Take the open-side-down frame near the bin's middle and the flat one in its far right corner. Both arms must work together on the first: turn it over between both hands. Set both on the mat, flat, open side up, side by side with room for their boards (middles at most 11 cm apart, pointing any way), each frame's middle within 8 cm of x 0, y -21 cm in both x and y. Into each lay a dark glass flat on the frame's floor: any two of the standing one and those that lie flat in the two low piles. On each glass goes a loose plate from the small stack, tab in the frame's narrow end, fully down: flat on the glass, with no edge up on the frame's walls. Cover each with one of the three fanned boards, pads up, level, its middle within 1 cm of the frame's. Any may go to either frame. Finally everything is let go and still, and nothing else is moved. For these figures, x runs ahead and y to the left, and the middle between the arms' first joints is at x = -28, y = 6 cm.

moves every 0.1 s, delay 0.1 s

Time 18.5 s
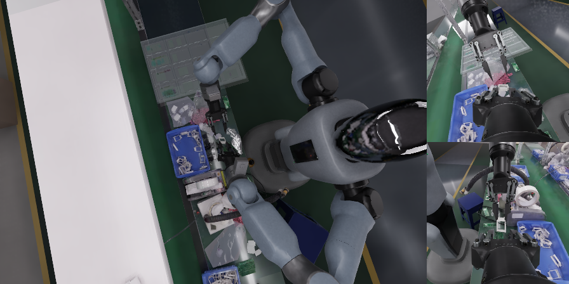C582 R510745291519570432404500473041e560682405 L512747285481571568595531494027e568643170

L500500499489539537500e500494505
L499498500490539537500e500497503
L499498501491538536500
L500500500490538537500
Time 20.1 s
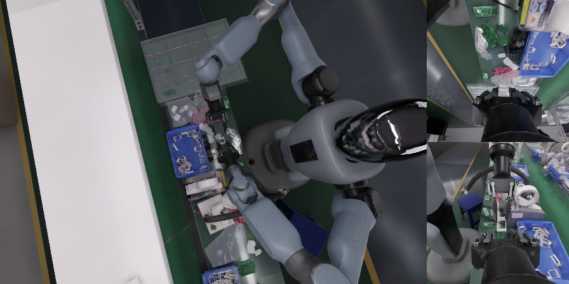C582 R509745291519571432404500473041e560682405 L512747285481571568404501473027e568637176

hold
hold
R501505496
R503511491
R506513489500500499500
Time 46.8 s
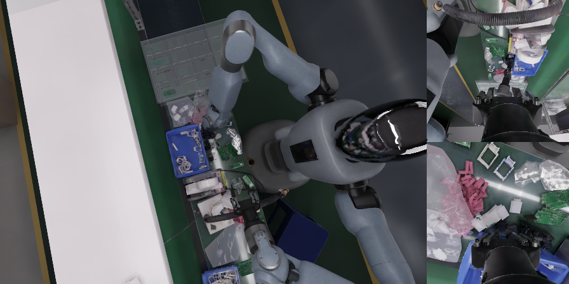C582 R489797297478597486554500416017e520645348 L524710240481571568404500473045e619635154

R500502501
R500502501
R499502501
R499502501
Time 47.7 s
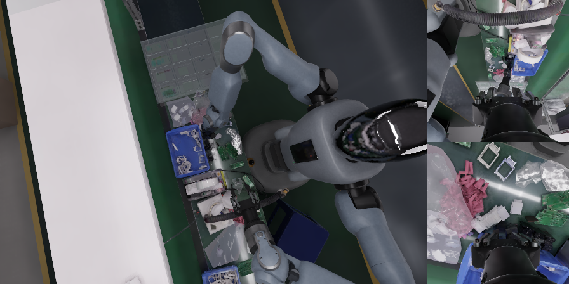C582 R489798297478597486555500416017e519645348 L524710240481571568404500473045e619635154

hold
hold
hold
R500499500
R500498500
R501498500
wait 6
R499499500500500500508
R498499499500500500508
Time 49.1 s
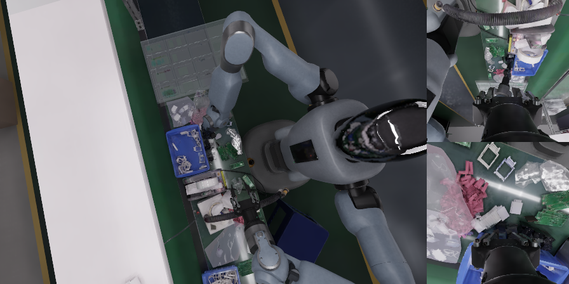C582 R489798297479597486555500416018e519645348 L524710240481571568404500473045e619635154

R497499499500500500506
R496499498
R497501497
R498502497
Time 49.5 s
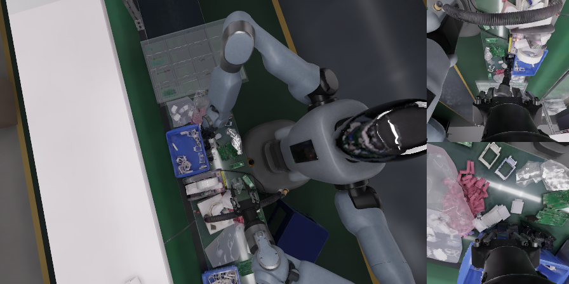C582 R488798297479597486555500416024e519645348 L524710240481571568404500473045e619635154

R500503498
R499502498
R499501498
hold
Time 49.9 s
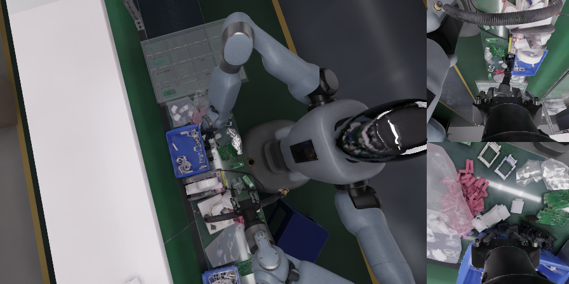C582 R488798297479597486554500416024e519645348 L524710240481571568404500473045e619635154

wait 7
R500497500
R500495500
R500494500
R502495500
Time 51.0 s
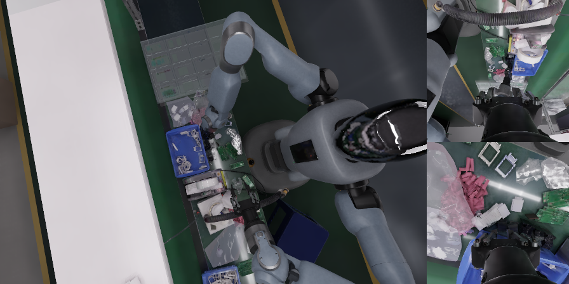C582 R488797296478597486555500416024e519645347 L524710240481571568404500473045e619635154

R502497501
R502499501
hold
hold
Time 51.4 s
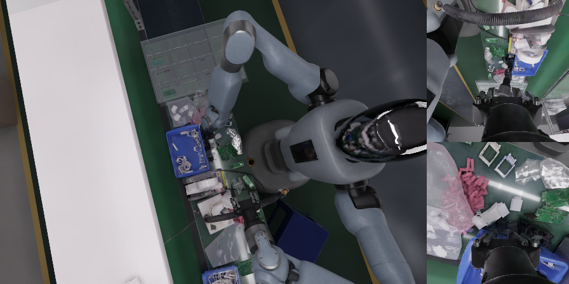C582 R488796296478597486555500417024e520644348 L524710240481571568404500473045e619635154

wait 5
R499501500
R499502499500501500500
R499503499
R498502498500501500500
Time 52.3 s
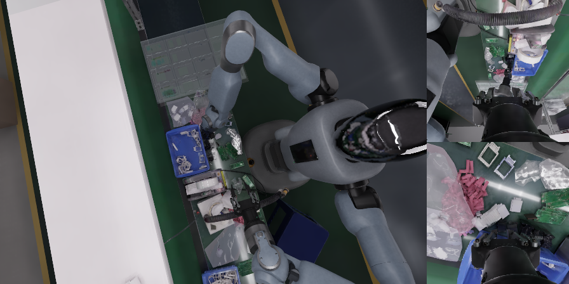C582 R488797297479597486554500416024e520644348 L524710240481571568404500473045e619635154

R498502498
R498502498
R499503498
R498502498
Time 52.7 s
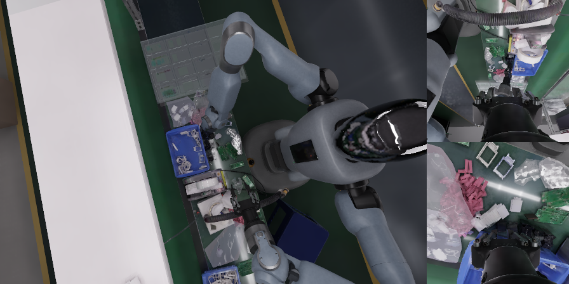C582 R488798296479597486553500415024e519645347 L524710240481571568404500473045e619635154

R499502499
R499502499
R499502499
hold
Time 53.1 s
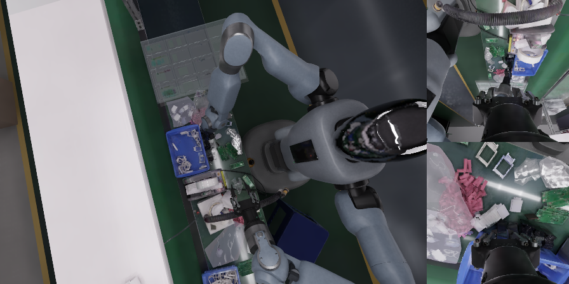C582 R488798296479597486553500415024e519646347 L524710240481571568404500473045e619635154

hold
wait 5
R500500499500500500492
R500500499500500500492
R500500500500500500494
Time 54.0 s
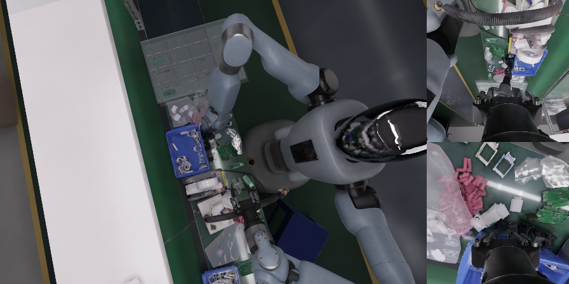C582 R488799296479597486553500416023e519646347 L524710240481571568404500473045e619635154

R500500500500500500495
R500500500500500500495
R501493501500501500505
R503487502
R506480505500506500500
R510477508500511500500
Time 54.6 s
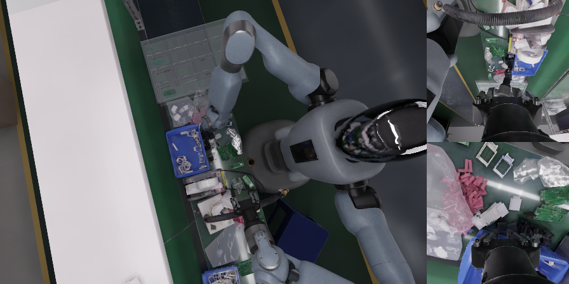C582 R488795297478597487551500414022e521644349 L524710240481571568404500473045e619635154

R524484521500516500500
R537495534500520500500
R549502543500521498500e518504541
R550502542499522498500e520507543
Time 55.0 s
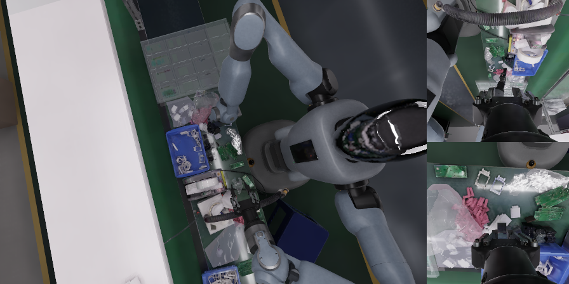C582 R497790307474596493528501404022e527640358 L524710240481571568404500473045e619635154

R545503537499520498500
R541503533500517498500
R532502527500515499500
R527503521500513499500
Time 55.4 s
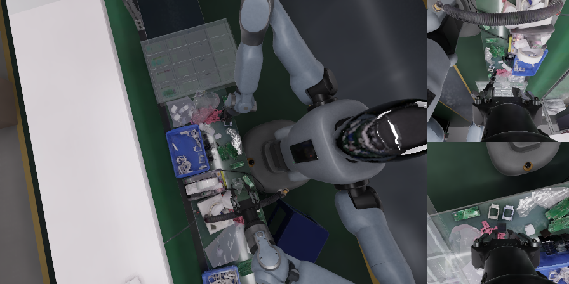C582 R513791323474597500500500400022e533642371 L524710240481571568404500473045e619635154

R517508512500510499500
R511513506500508499500e496518509
R505512502500504499500e494516506
R502509500
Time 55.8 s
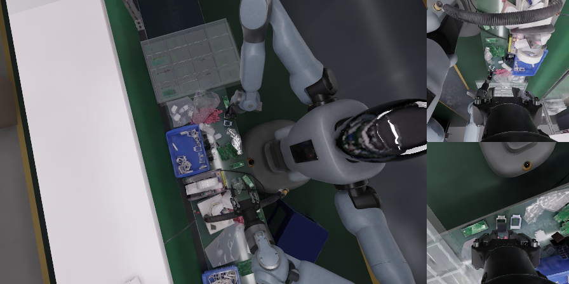C582 R519794327475597504487500401022e534647375 L524710240481571568404500473045e619635154

R499504500
hold
hold
hold
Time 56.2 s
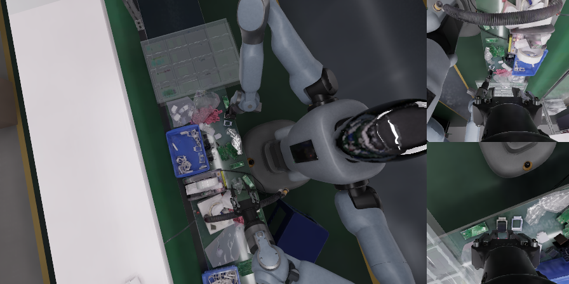C582 R519796328475597504486500401022e533649376 L524710240481571568404500473045e619635154

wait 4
R501502500499501501500
R501505500
R503504500
hold
hold
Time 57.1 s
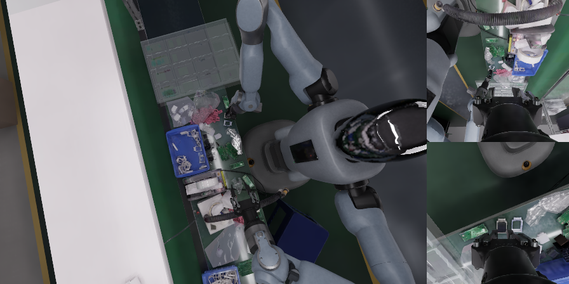C582 R519797327474597503486499401022e533650376 L524710240481571568404500473045e619635154

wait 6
R500500501500499500500
hold
hold
hold
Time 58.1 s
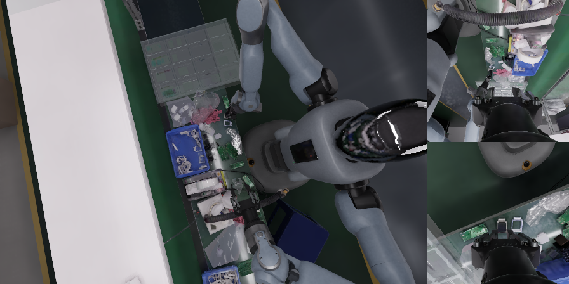C582 R519797328474597503486499401022e533650376 L524710240481571568404500473045e619635154

hold
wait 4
R500500500500500499514
R500500500500500500512
R499500500500500500509
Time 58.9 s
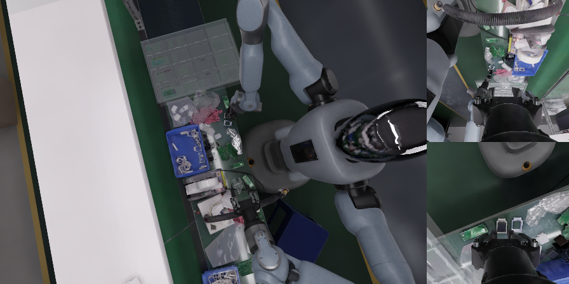C582 R519797328475597503487499401029e533650376 L524710240481571568404500473045e619635154

hold
hold
hold
hold
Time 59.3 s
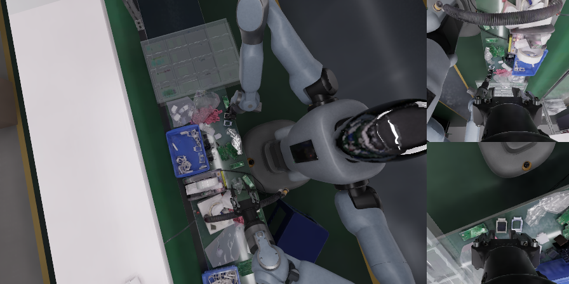C582 R519797328475597503487499401034e533649376 L524710240481571568404500473045e619635154

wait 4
R500491500501496500500
R500482500501492499500
R495476492501486498500
R489475486501481497500
R475483469501476497500
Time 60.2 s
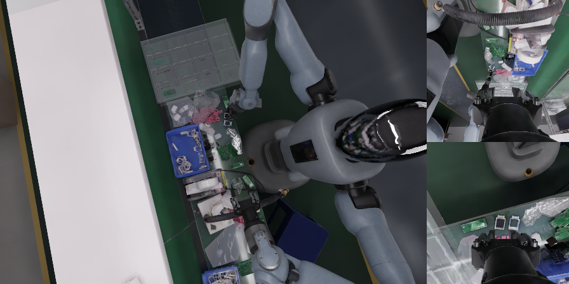C582 R519790325478598500502501400034e536642373 L524710240481571568404500473045e619635154

R462493456502474497500
R459498452502474497500
R462499456502476497500e476505466
R466499461502479497500e480507472
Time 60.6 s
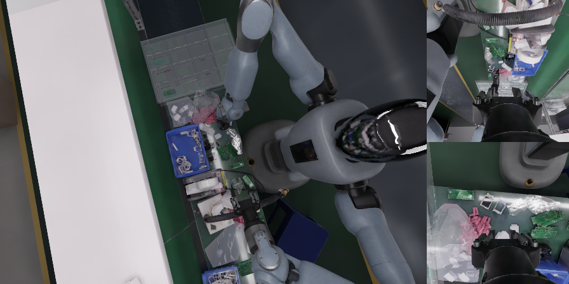C582 R507787308486599496539502408034e530637360 L524710240481571568404500473045e619635154

R469499464501481497500
R474500472501484498500
R478501478501487499500
R485505485501489499500
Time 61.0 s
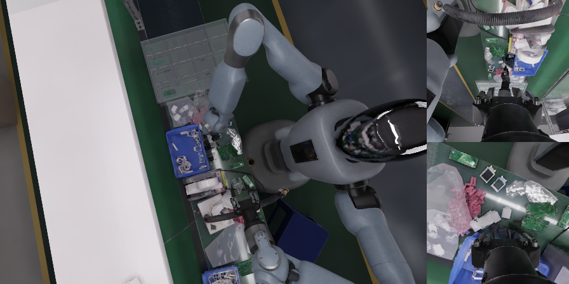C582 R496787295492599494562501422034e523640350 L524710240481571568404500473045e619635154

R489508490500491499500
R495509496500495499500
R497507499500497499500e497498484
R499504500e499495486
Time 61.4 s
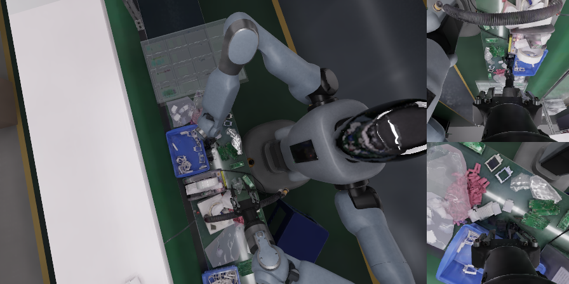C582 R493790291494600493570499429034e520642345 L524710240481571568404500473045e619635154

R497501503
R499500502
hold
hold
